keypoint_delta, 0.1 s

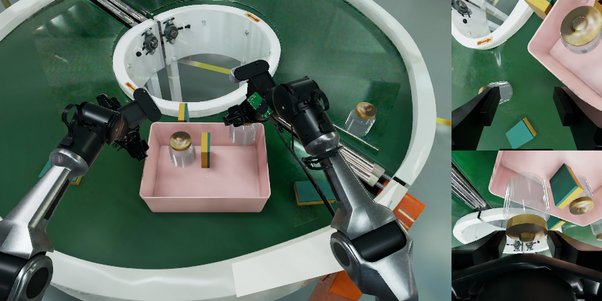R 55 550 511, -31 76 57, -87 1 -49, 58. L -217 593 487, -4 80 60, 56 52 -65, 70. Camera 756, 2 81 58, 100 -2 0

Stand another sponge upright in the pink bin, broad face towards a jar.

R487485492483493505494492503 L457539510411513451466503487
